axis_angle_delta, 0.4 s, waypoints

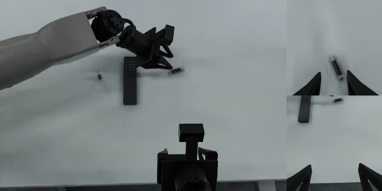R 558 -131 155, 36 57 -74, 84 -55 -1, 69. L 708 117 46, 58 -52 -63, -66 -75 1, 37. Camera 404 -213 805, 22 34 -91, 83 -55 0

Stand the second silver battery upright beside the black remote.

right position: 0.0 0.0 0.0; gripper: 7.0
left position: 1.8 -1.9 -3.1; rotation: 0.05 0.59 -0.81 0.7; gripper: 3.8
